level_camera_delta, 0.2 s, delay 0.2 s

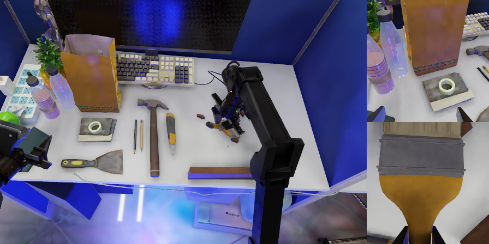R 206 753 441, -11 99 -8, 46 -2 -89, 21. L -326 645 314, 27 34 90, 96 0 -28, 61. Camera 846, 9 86 51, 99 -10 0

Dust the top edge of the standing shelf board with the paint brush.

R550468521512460494479 L500500500500500500499
